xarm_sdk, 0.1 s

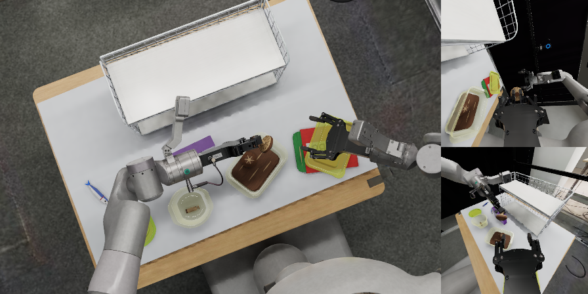R 315 -149 223, 57 70 -42, 78 -63 1, 62. L 352 -25 221, -4 -98 -20, -24 -18 95, 11. Camera 285 88 1378, 7 -3 -100, -38 -92 0
right.set_servo_cartesian([315.1, -148.9, 223.0, 178.8, -64.9, 52.0])
right.set_gripper_position(745)
left.set_servo_cartesian([351.5, -25.5, 220.9, 101.7, -13.1, -5.0])
left.set_gripper_position(133)

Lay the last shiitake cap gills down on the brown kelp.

right.set_servo_cartesian([309.5, -117.1, 229.2, 180.0, -71.9, 50.3])
right.set_gripper_position(750)
left.set_servo_cartesian([346.4, -9.7, 232.8, 96.5, -7.7, -3.1])
left.set_gripper_position(0)
